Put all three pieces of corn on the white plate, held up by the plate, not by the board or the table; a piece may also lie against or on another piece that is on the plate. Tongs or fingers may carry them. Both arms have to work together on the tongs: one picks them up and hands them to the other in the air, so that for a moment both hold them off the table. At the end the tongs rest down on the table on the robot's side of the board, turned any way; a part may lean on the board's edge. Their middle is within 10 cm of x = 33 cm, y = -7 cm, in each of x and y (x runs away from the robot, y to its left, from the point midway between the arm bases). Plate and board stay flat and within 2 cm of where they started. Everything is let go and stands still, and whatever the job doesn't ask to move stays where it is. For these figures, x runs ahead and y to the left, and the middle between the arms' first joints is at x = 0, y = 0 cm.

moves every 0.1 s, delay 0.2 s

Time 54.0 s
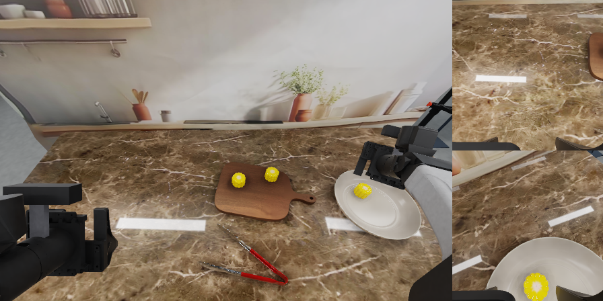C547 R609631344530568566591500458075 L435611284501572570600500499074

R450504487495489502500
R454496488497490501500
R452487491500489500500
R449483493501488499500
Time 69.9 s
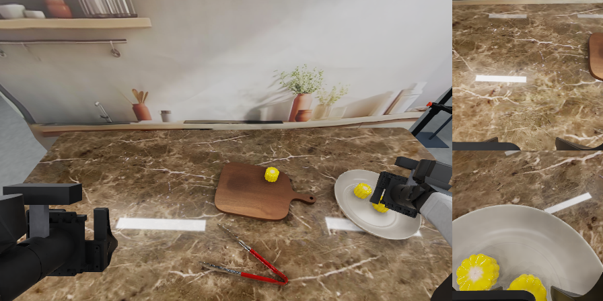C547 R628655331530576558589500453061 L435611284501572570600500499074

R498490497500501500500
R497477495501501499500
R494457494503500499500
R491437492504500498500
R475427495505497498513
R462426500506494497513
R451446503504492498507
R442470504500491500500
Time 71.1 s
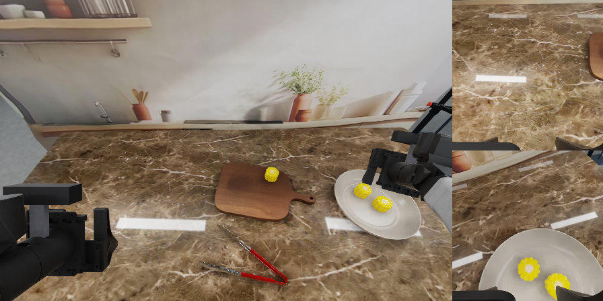C547 R612631335526569567593499464075 L435611284501572570600500499074

R450493496497493501500
R449490498498493501500
R451491496498494501500
R452493496498494502500
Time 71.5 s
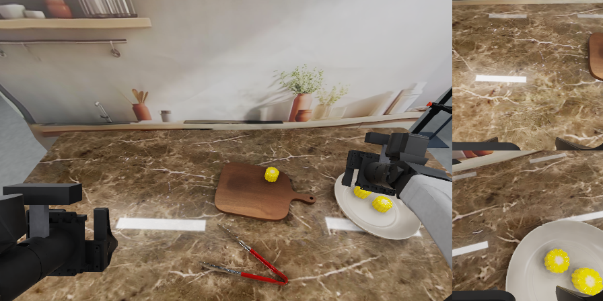C547 R596634337519572567597499474075 L435611284501572570600500499074

R452496495497494502500
R454496494497494502500
R452496494497494502500
R451495494497494502500
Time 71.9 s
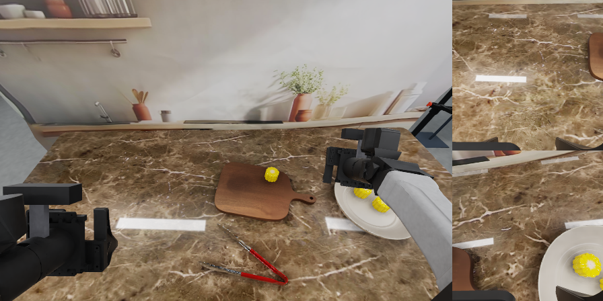C547 R582633340512573568599499483075 L435611284501572570600500499074

R454495494497495501500
R453495495497494501500
R454494497497494501500
R456494499497495501500
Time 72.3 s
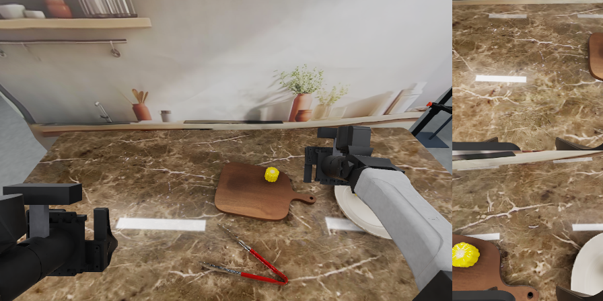C547 R569634341507574567600499491075 L435611284501572570600500499074

R457496503498495501500
R458504504497495501500
R461513502495495502500
R472515498494497501500
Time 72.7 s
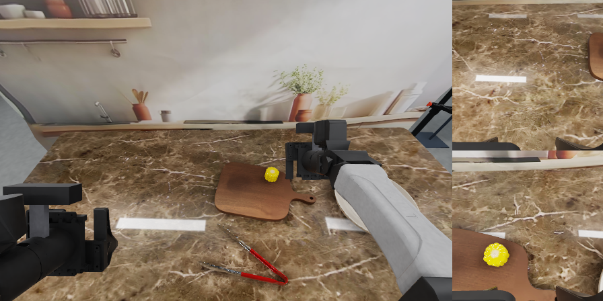C547 R554630345500572569600499501075 L435611284501572570600500499074

R480515499494498501500
R486514501495499501500
R488513504497500501500
R488514502497500501500
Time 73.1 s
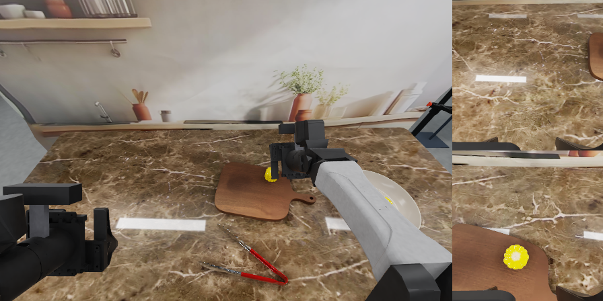C547 R547634347497574567600499506075 L435611284501572570600500499074

R487512500497499501500
R488508502
R489505503
R489505503
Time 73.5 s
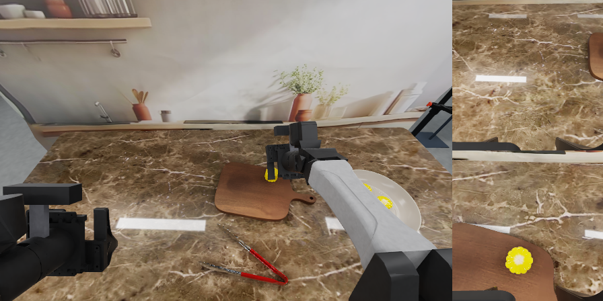C547 R545638348496575566600499507075 L435611284501572570600500499074

R489507502498500501500
R490507501
R492505499
R494503497
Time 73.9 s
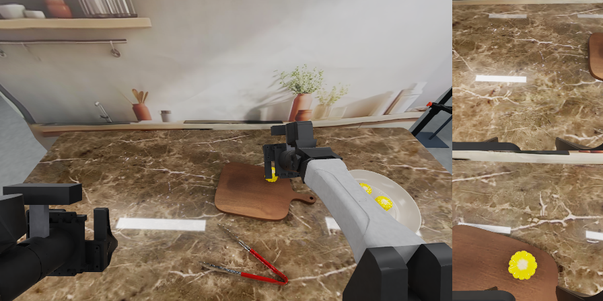C547 R543639350496575566600499508075 L435611284501572570600500499074

R494502496
R494502496
R494503495
R494503495
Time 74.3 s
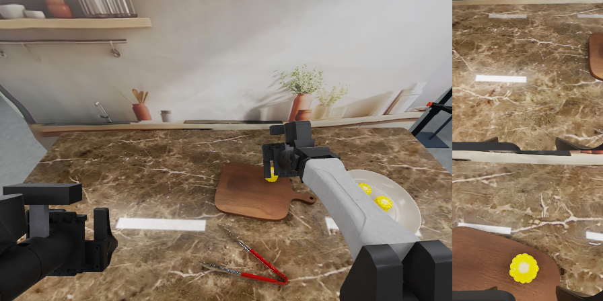C547 R543639351495575566600499508075 L435611284501572570600500499074

R494503495
R494503495
R495503495
R497503496
R500502497
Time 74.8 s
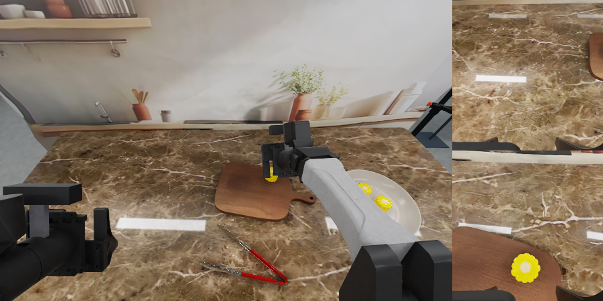C547 R541639351495575565600500508075 L435611284501572570600500499074

R501502498
R501502498
R502502498
R502502498
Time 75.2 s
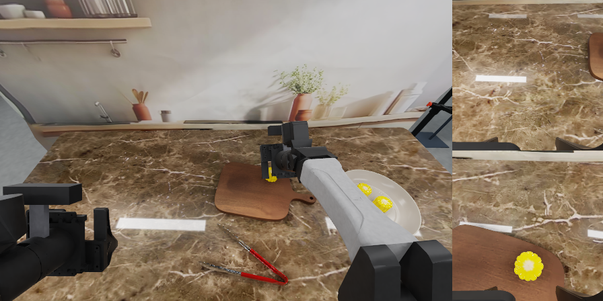C547 R541640350495576565600500507075 L435611284501572570600500499074

R501501498
R501502498
R501502498
R501502498
R501502498
R502501498
R501501498
R501502498
R501502499
R501501499
R500506504
R500512509
R499520517
R498527522
R498526522
R498522519
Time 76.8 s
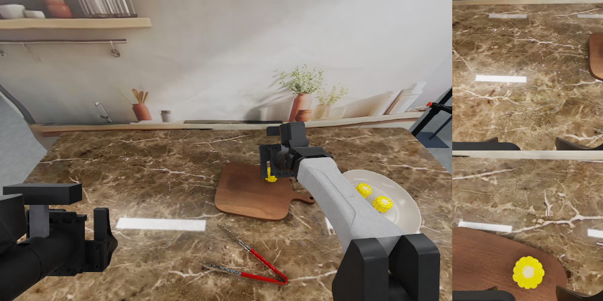C547 R541645354495577564600500507075 L435611284501572570600500499074

R499513514
R498506513
R499501510503500500500
R499499509503500500500
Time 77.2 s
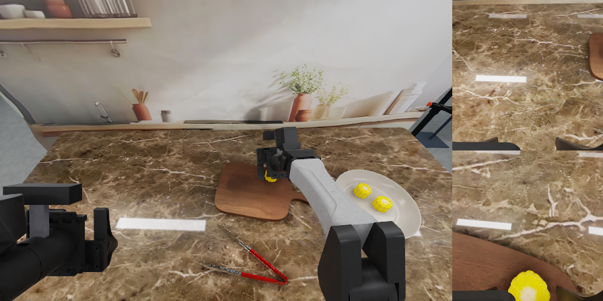C547 R541652358495578562600500507075 L435611284501572570600500499074

R499499506503499500460
R499499506503499500460
R499499506502499500460
R499499505502499500460
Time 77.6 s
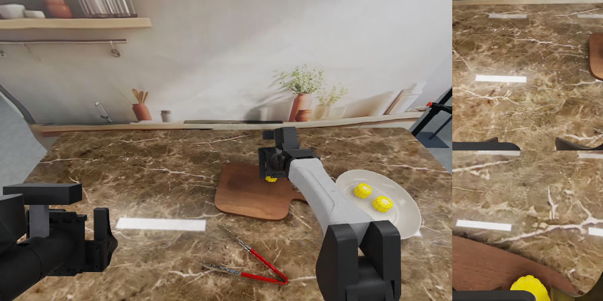C547 R540653359496577563600500507041 L435611284501572570600500499074

R499499504502499500461
R499499503502499500461
R499499503502499500461
R499487502
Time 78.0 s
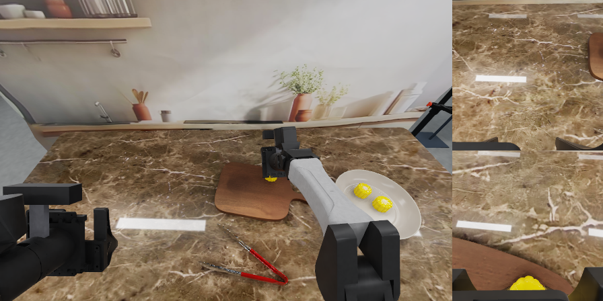C547 R540653360495577564600500507040 L435611284501572570600500499074

R499476500503499500490
R504457495505501501490
R508441490506502501490
R519436483507504501490
R529438478507507500490
R533453477505508500490
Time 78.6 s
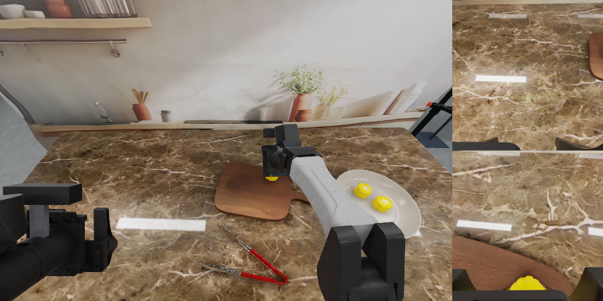C547 R541645358495576564600500507040 L435611284501572570600500499074

R540473478503510500490
R543488476501510500490
R539494476500510500490
R539490478502510500490
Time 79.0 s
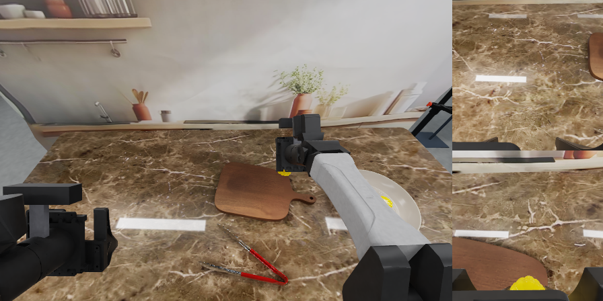C547 R551636350501575566600500498040 L435611284501572570600500499074

R539482481505510500490
R537478483507509500490
R539477483507510499490
R540480483507510499490
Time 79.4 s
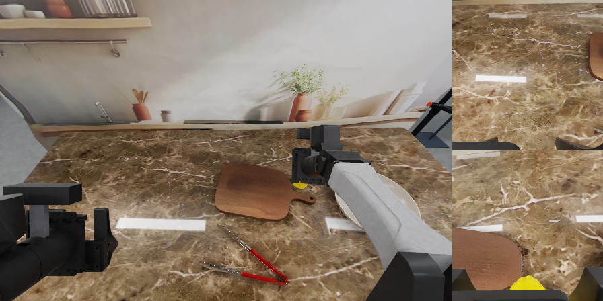C547 R563639342507579561599500488040 L435611284501572570600500499074

R537483483506509499490
R538485481505509499490
R540485480505510499490
R537485481505509499490
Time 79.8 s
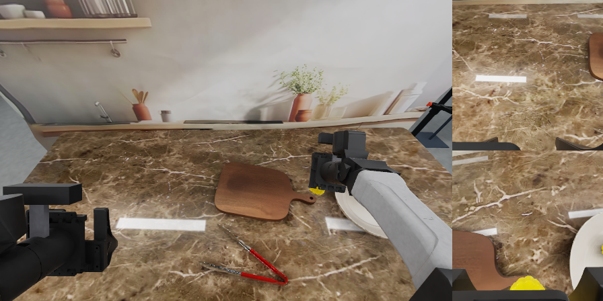C547 R574638336514578561598500478040 L435611284501572570600500499074

R539484480505510499490
R539485480505510499490
R536486480505509499490
R538490481505509498490
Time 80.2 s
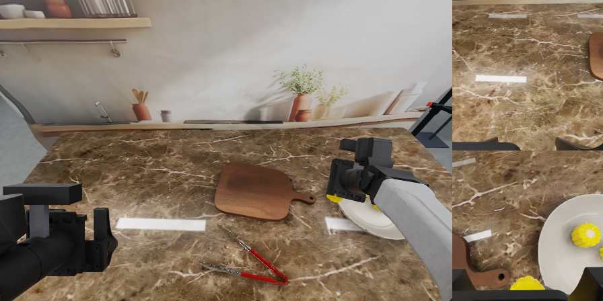C547 R584638330519578559595500470040 L435611284501572570600500499074

R540493483505509498490
R537495486505508498490
R535503494504507498490
R531510502504505498490
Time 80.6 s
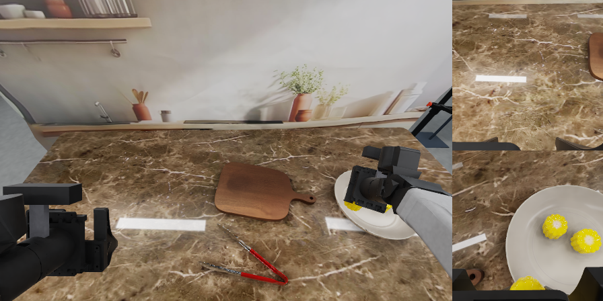C547 R596639324525579557592500460040 L435611284501572570600500499074

R527516507504503498490
R519517507503502499490
R514517508
R510512510503500499490
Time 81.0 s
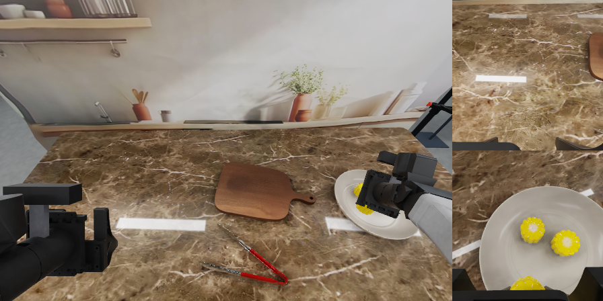C547 R605643323529578556589500454040 L435611284501572570600500499074

R509511512503499498490
R509511511503499498490
R509507511503499498490
R509502511504499498490
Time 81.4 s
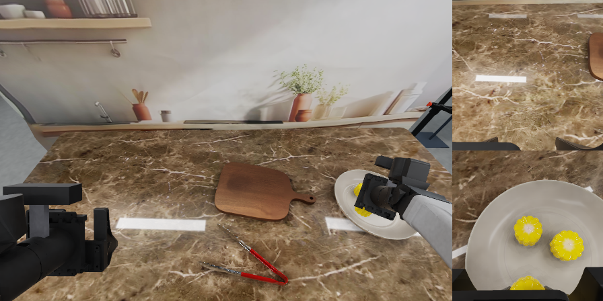C547 R607650324529579555588500453040 L435611284501572570600500499074

R509499512504499498490
R510498512504499498490
R510499512504499498490
R509499510504499498490
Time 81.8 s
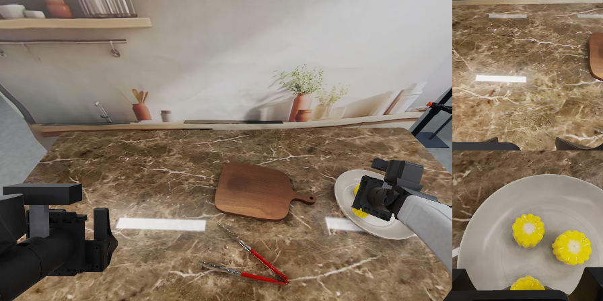C547 R608653326529579554588500453040 L435611284501572570600500499074

R508498507504499498490
R507495506504499498490
R507494505504499498490
R506494504503499498490
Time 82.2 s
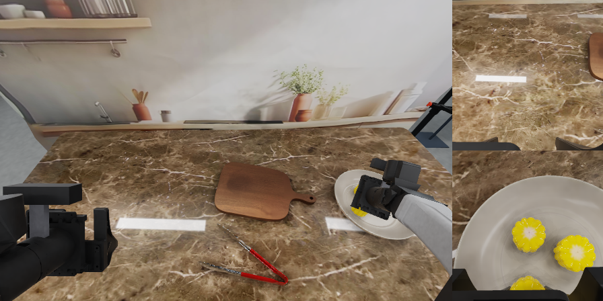C547 R608654327529578555588500453040 L435611284501572570600500499074

R506495504503499499490
R506495503503499499490
R506495503503499499490
R506495503
R506495503503500498490
R506495503503500498490
R505495503
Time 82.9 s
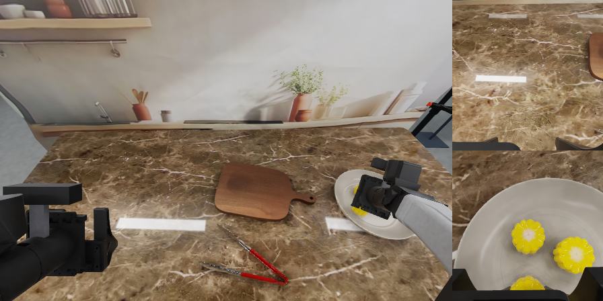C547 R609654328530578556588500453040 L435611284501572570600500499074

R504496502
R503497501
R503497501
R503497501
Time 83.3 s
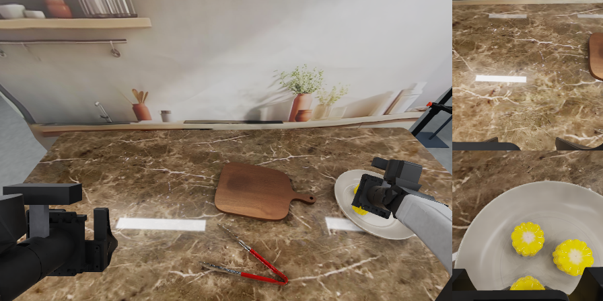C547 R609653328530577556588500453040 L435611284501572570600500499074

R503497501
R503497501
R503497500
R502498500
R502498500
R502498500
R502498500
R502498500
R502498500
R502498500
R502502501
R502506503
